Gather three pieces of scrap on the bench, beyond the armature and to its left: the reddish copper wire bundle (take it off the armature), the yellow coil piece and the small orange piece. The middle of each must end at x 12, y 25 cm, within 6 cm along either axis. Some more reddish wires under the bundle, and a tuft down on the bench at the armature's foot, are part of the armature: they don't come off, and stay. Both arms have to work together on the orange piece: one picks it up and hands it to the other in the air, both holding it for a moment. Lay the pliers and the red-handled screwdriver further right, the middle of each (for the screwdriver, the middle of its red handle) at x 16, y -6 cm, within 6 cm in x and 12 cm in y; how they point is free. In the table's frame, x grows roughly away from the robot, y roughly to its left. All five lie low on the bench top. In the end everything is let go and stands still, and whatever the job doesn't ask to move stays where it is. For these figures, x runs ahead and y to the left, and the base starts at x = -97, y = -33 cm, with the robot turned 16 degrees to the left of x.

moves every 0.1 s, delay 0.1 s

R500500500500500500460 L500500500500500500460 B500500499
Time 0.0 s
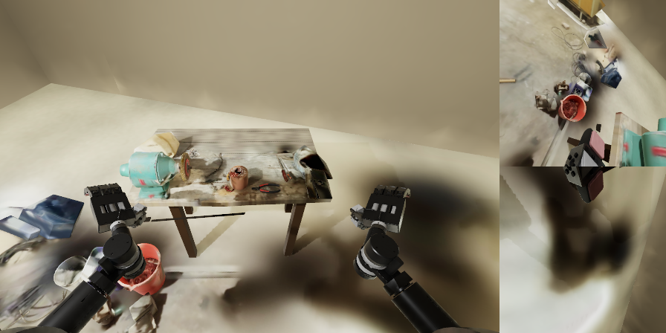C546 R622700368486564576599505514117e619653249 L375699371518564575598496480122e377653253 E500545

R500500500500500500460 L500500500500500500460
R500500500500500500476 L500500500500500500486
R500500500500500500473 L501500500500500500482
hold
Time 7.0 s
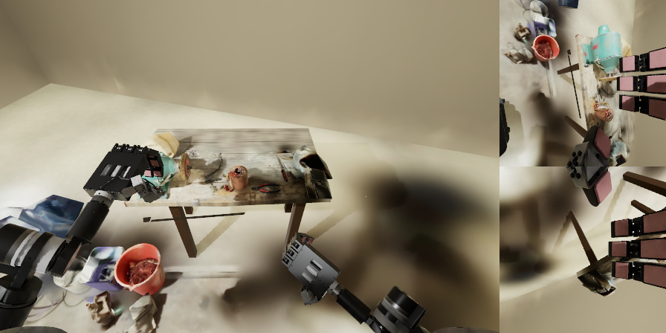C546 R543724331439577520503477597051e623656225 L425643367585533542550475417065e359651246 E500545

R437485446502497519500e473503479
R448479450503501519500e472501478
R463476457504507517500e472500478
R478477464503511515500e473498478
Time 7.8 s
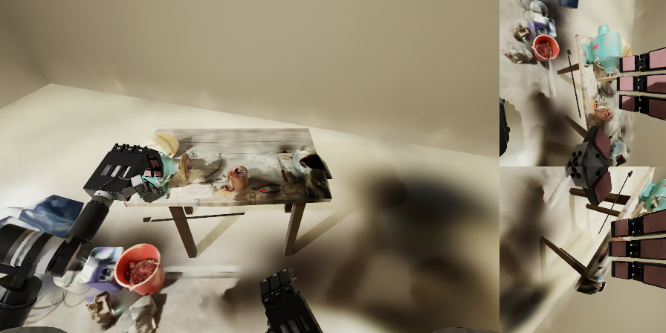C546 R520707300422541546537471588051e602656210 L425643367585533542550475417065e359651246 E500545

R505496491501506502500e491498494
R501499497e498499497
hold
hold
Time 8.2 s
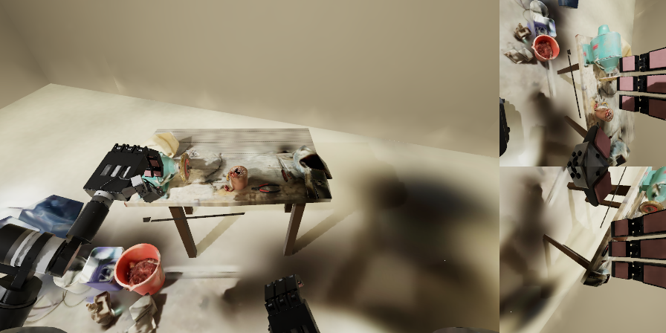C546 R522706298423540551542471586051e599655208 L425643367585533542550475417065e359651246 E500545

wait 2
B505501501
B510501501
B514501502
B519502503
B521502503
B522503503
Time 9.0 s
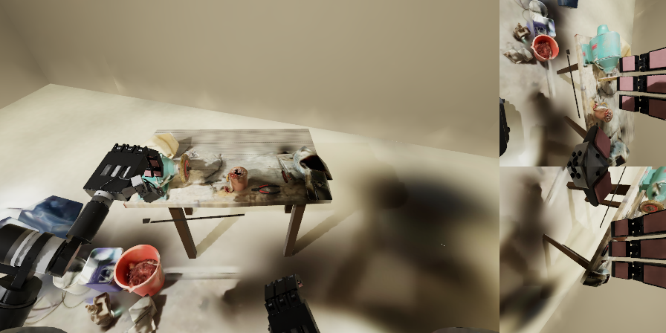C545 R522707306422539549540471587051e601656217 L424645373584533543552475418065e361652250 E500545

B522503504
B522503504
B522503504
B522503504
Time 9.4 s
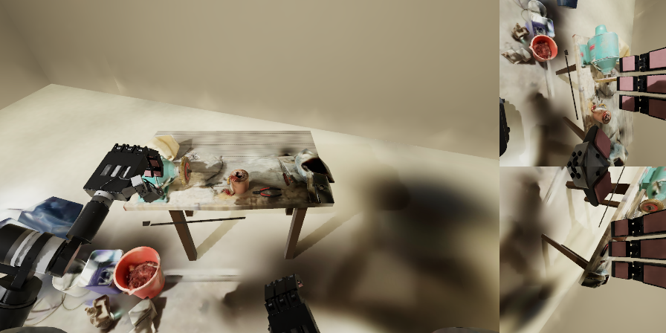C545 R523705307423539550541471587051e602654217 L425643374584533543552475418065e361650252 E500545

B522503504
B522503504
B522503504
B522504504
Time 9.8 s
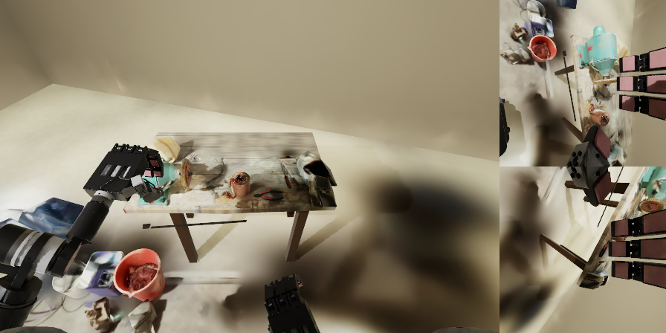C545 R527705310423539550541471586051e605654220 L430643377584533543551475418065e365650256 E500545

B522504504
B522504504
B522503504
B522503504
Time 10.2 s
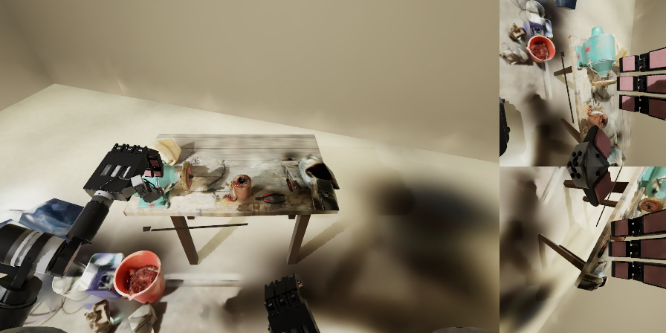C545 R522709307423539550541471587051e601658217 L425646374584533543551475418065e361654252 E500545

B522503504
B522503504
B522503504
B522503504
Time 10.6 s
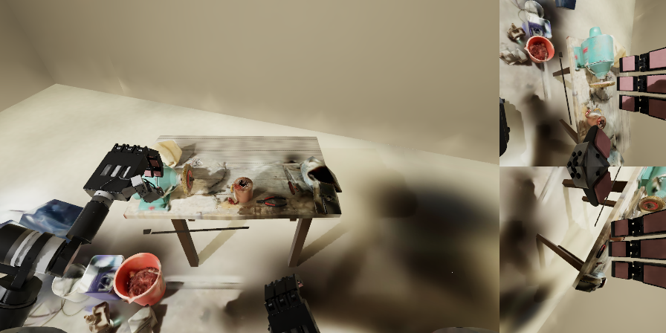C545 R523706305423539550541471586051e601655215 L425644373584533543551475418065e361651251 E500545

B522503504
B522503504
B522504504
B522504504
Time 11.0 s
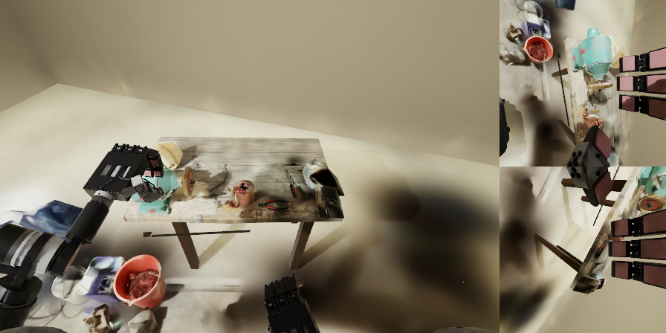C545 R525707308422539549539471587051e605656220 L426644374584533544553475419065e364652252 E500545

B522504504
B522503504
B522503504
B522503504
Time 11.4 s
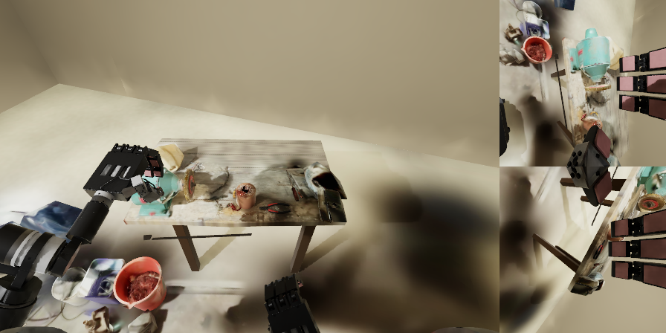C545 R525706308423539550541471586051e603655218 L427644376585533542551475418065e363651254 E500545

B522503504
B522503504
B522503504
B522503504
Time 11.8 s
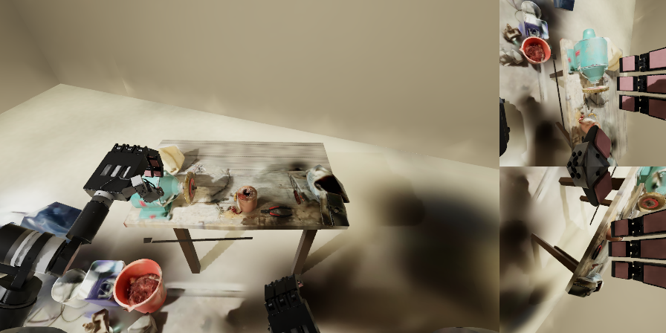C545 R522710309423539550541471587051e601659220 L425647377584533543551475418065e361655255 E500545

B522503504
B522503504
B522503504
B522503504
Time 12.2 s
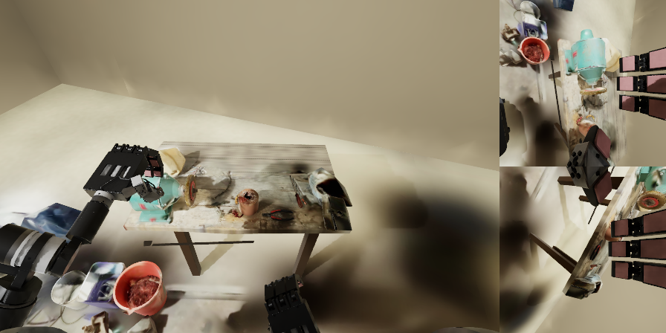C546 R523708306423539550541471586051e601657216 L426645374584533542551475418065e361653253 E500545

B522504504
B522504504
B522504504
B522503504
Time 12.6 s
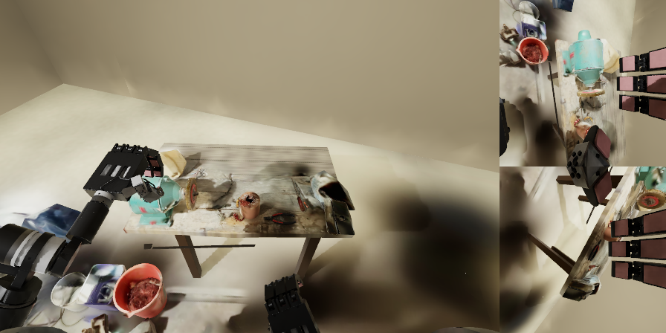C545 R527708304422539549540471587051e607658215 L429646371584533544552475418065e366654248 E500545

B522503504
B522503504
B522503504
B522503504
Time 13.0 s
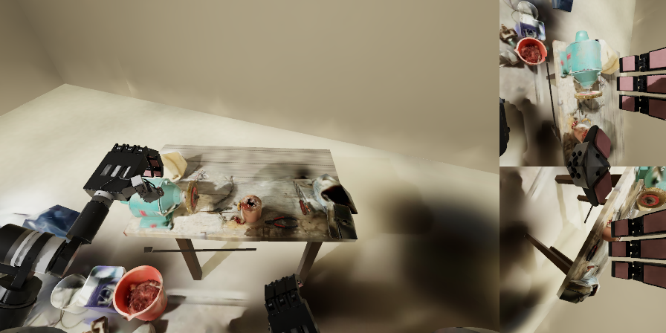C545 R525707305422539549540471587051e603656216 L426644372584533543552475418065e363652250 E500545

B522503504
B522503504
B522503504
B522503504
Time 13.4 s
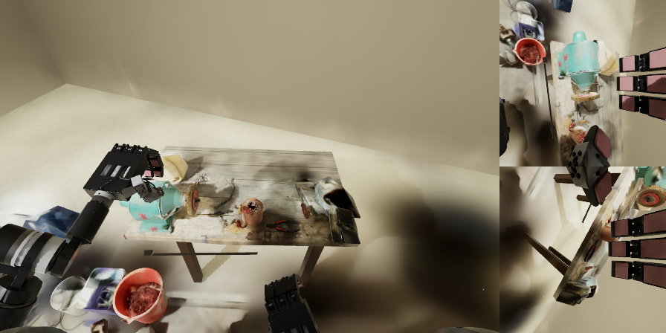C545 R523704308423539550541471587051e601653219 L425641376584533543551475418065e361649254 E500545

B522503504
B522503504
B522503504
B522503504
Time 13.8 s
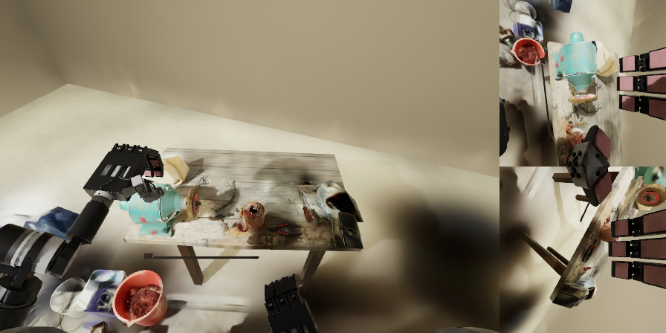C545 R526705308423539550541471587051e604654218 L428643375584533543552475418065e364650253 E500545

B522503504
B522503504
B522504504
B522504504
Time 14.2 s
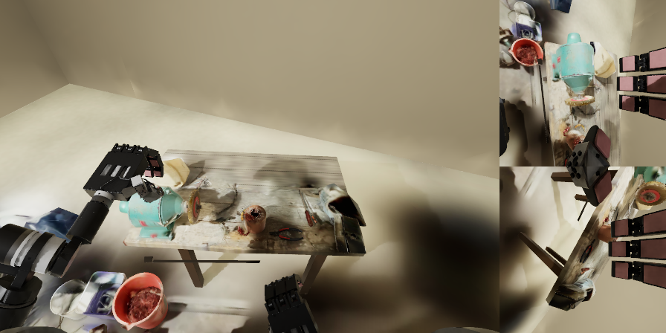C545 R528703307423539550541471586051e606653217 L431641375584533543551475418065e366649253 E500545

B522504504
B522503504
B522503504
B522503504
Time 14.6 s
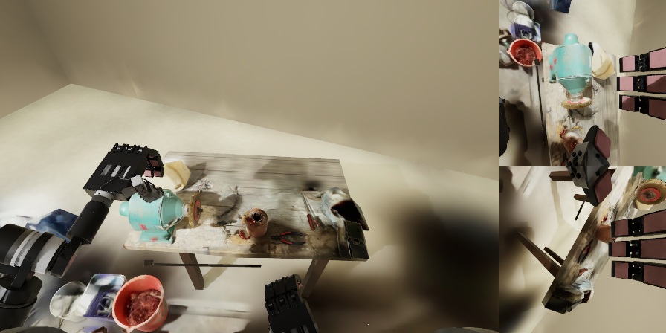C545 R522709309423539550541471586051e600659219 L424647377584533543551475418065e360655255 E500545

B522503504
B522503504
B522503504
B523503504
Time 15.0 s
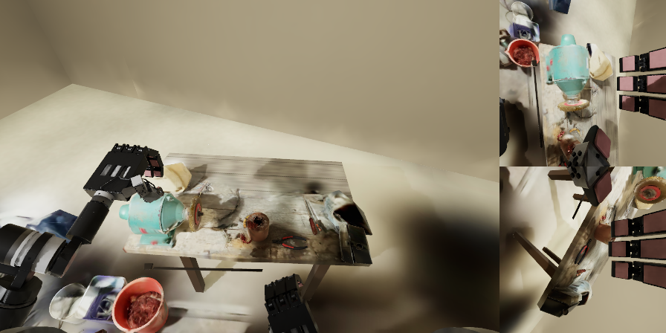C545 R524709309423539550541471586051e602658219 L426647377584533543551475418065e362654255 E500545

B523503504
B523503504
B522503504
B522503504
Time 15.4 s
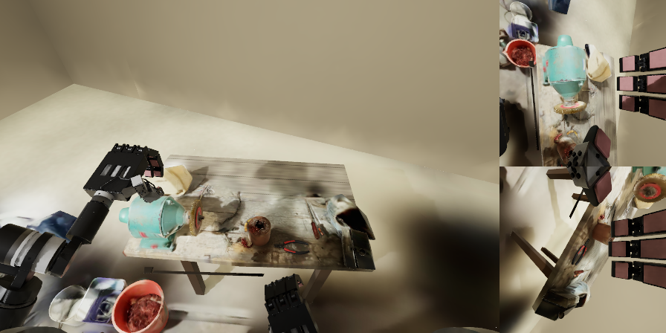C546 R525706305422539548539471587051e606656217 L426644370583533545553475419065e365652247 E500545

B522503504
B522503504
B522503504
B522503504
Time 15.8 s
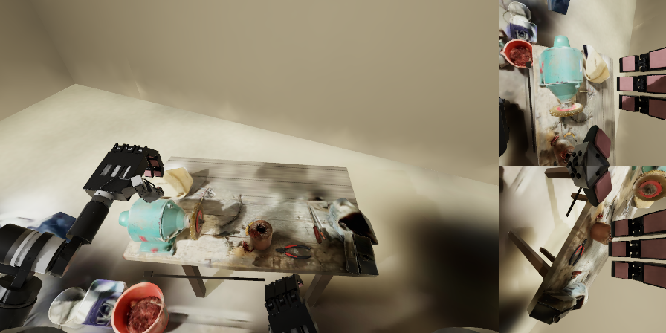C545 R523707306423539550541471586051e601656216 L426645374584533542551475418065e361652253 E500545

B522503504
B522503504
B522503504
B522503504
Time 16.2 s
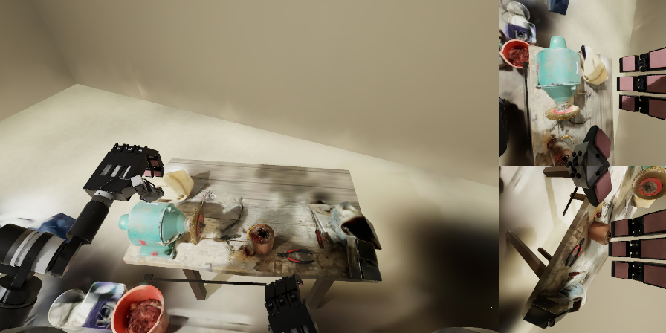C545 R526704304422539549540471587051e605653215 L428641371584533543552475418065e364649249 E500545

B522503504
B522503504
B522503504
B522503504
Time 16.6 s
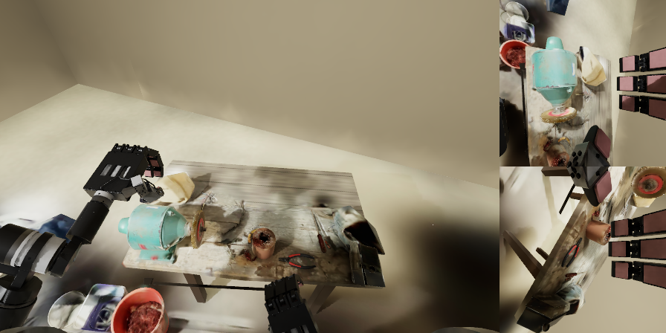C545 R523702309423539550541471586051e601651219 L426640377584533543551475418065e361647255 E500545

B522503504
B522503504
B522503504
B523503504
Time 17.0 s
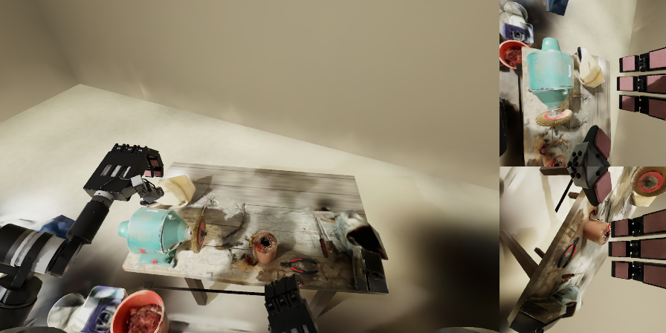C545 R524703305423539550541471587051e603652216 L426641373584533543552475418065e363648251 E500545

B523503504
B523503504
B522503504
B522503504
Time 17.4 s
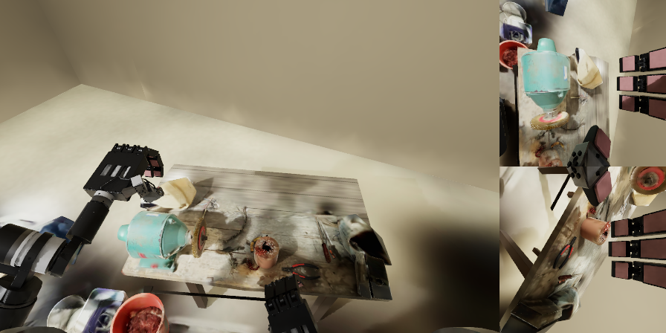C545 R523705306423539550541471587051e602654217 L426642374584533543552475418065e362650252 E500545

B522503504
B522503504
B522503504
B522503504
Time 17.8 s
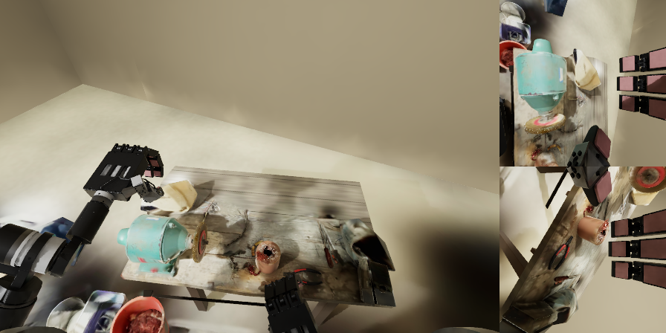C545 R523704309422539549540471587051e602653220 L425642376584533544552475418065e362649253 E500545

B522503504
B522503504
B522503504
B522503504
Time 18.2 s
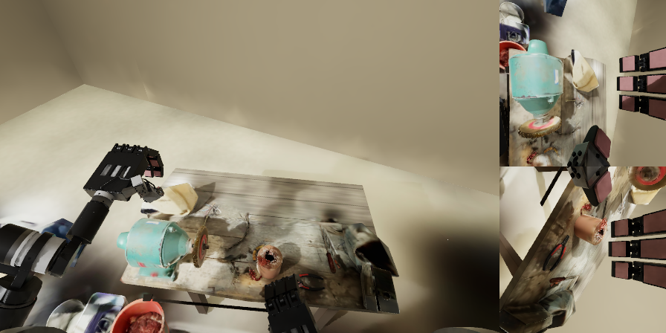C545 R519705304423539550541471586051e597655215 L421643372584533543551475418065e357651250 E500545

B522503504
B522503504
B523503504
B523503504
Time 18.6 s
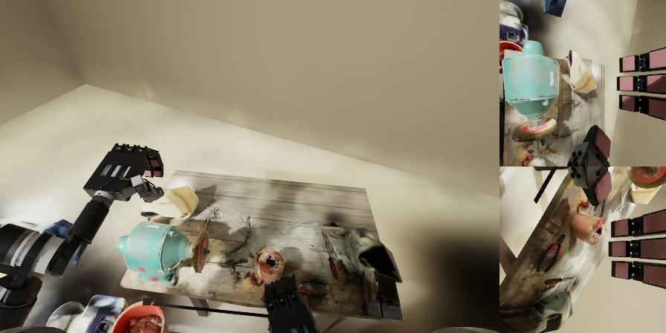C546 R522709306423539550542471586051e599658216 L425647375585533542551475417065e360654253 E500545

B523503504
B522503504
B522503503
B522503504
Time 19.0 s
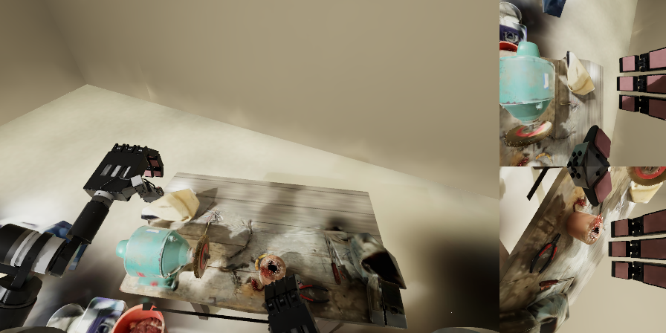C546 R530709306422539549540471587051e609659216 L431647372584533543552475418065e368654250 E500545

B522503504
B522503504
B522503504
B522503504
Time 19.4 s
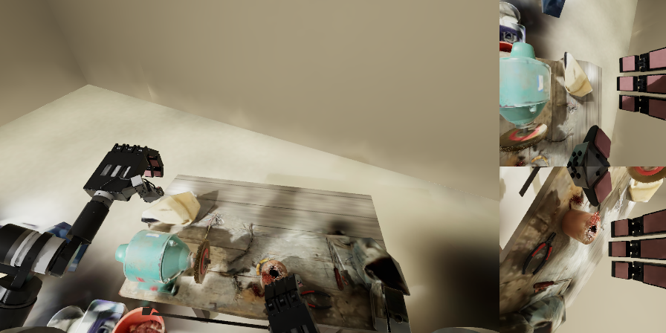C546 R525704306423539549541471587051e603653217 L427641373584533543552475418065e363649251 E500545

B522503504
B522503504
B522503504
B522503504
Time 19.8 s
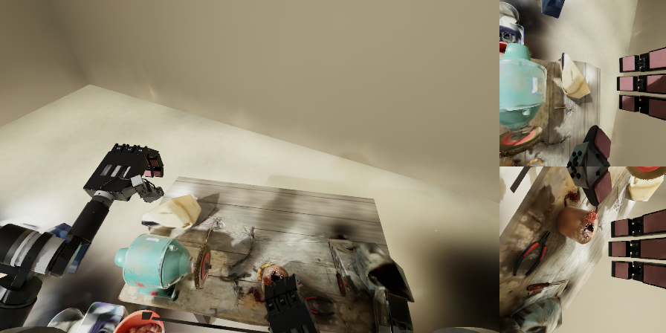C545 R525706308422539549540471587051e605655219 L426643374584533544553475419065e364651251 E500545

B522503504
B523503504
B523503504
B523503504
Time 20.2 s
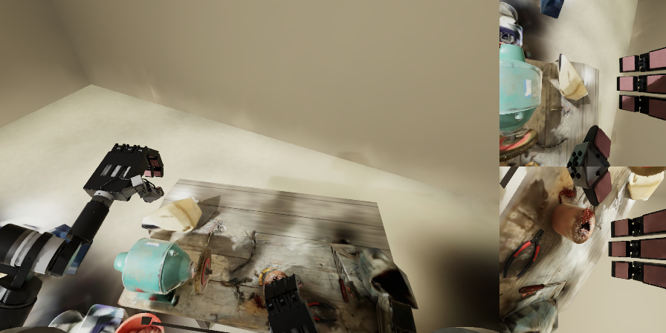C545 R525703309423539550541471587051e603652219 L427641376584533543552475418065e363648254 E500545

B522503504
B522503504
B522503504
B522503504
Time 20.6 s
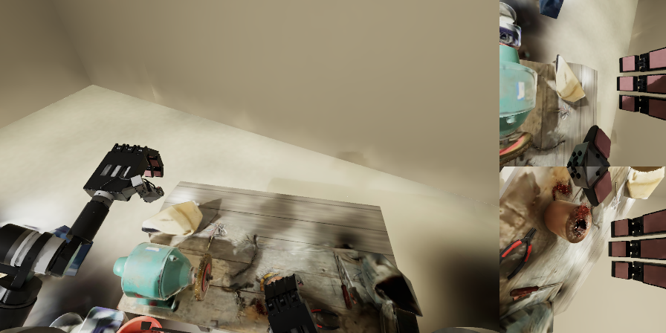C545 R519708309422539549540471587051e598657220 L421645376584533543552475418065e358653254 E500545

B522503504
B522503504
B522503504
B522503504
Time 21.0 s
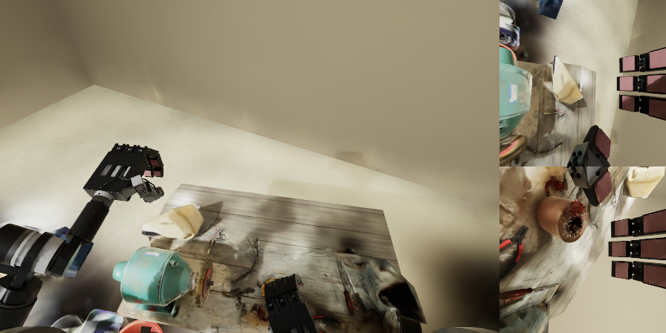C545 R525707307423539550541471587051e603656217 L427645374584533543551475418065e363652252 E500545

B518502503
B513502502
B508501501
hold
